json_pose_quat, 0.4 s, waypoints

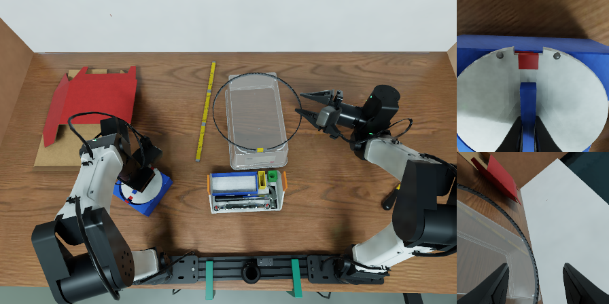R 414 -132 210, 37 93 -5, 57 -18 80, 42. L 242 322 71, 0 3 -100, -51 -86 -3, 9. Camera 32 53 820, 37 2 -93, 0 -100 -2
{"right": {"position": [0.414, -0.132, 0.210], "rotation": [0.091, -0.355, -0.632, -0.683], "gripper": 0.042}, "left": {"position": [0.242, 0.322, 0.071], "rotation": [0.015, -0.964, 0.265, 0.003], "gripper": 0.009}}

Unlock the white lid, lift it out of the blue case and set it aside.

{"right": {"position": [0.431, -0.204, 0.150], "rotation": [-0.121, -0.191, -0.680, -0.698], "gripper": 0.048}, "left": {"position": [0.241, 0.316, 0.059], "rotation": [-0.005, -0.968, 0.252, 0.004], "gripper": 0.000}}
